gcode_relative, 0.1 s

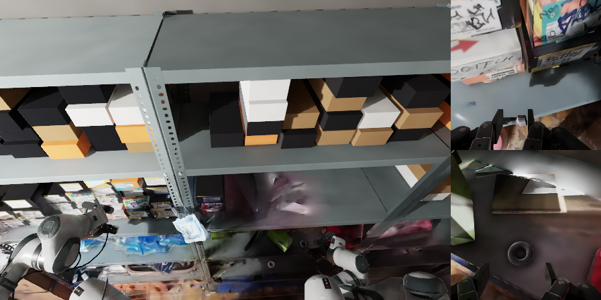R 446 -487 70, 53 31 -79, 51 -86 0, 72. L 335 504 439, 43 -7 -90, -16 -99 0, 34. Camera -104 -34 1430, 69 4 -72, 5 -100 -1

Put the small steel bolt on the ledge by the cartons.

T1 G91 G1 X0.0 Y0.0 Z0.0 A0.0 B0.0 C0.0 S71.6
T2 G91 G1 X1.5 Y1.5 Z-2.7 A0.0 B-0.2 C0.1 S0.0
